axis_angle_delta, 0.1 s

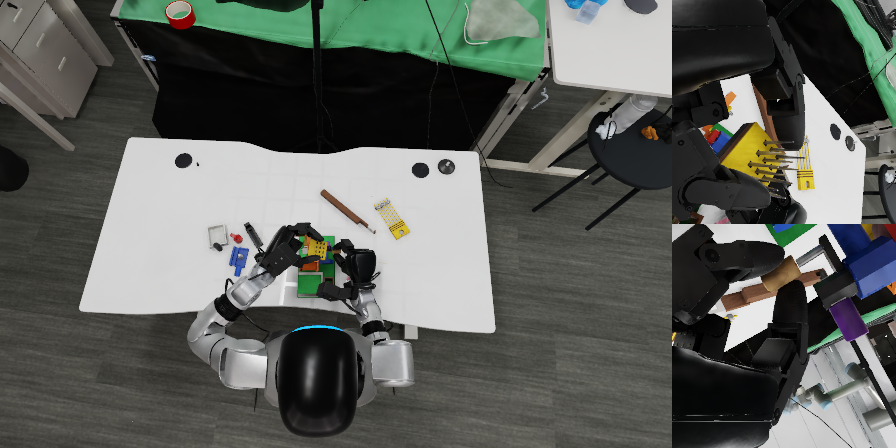R 305 -39 66, 62 49 -61, 71 -1 71, 13, tips 5 76 131, 4 97 126, -42 45 65. L 269 11 212, -8 -88 -46, -98 16 -13, 33, tips 13 -64 127, 12 -105 132, -36 -43 61. Camera -3 -33 1091, 36 0 -93, -2 -100 0

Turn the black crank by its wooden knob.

right position: 0.3 -0.1 -0.1; rotation: -0.22 -0.01 0.97 0.3; gripper: 0.0; index: 0.0 0.0 0.0
left position: 0.0 0.0 0.0; gripper: 0.0; index: 0.0 0.0 0.0; middle: 0.0 0.0 0.0
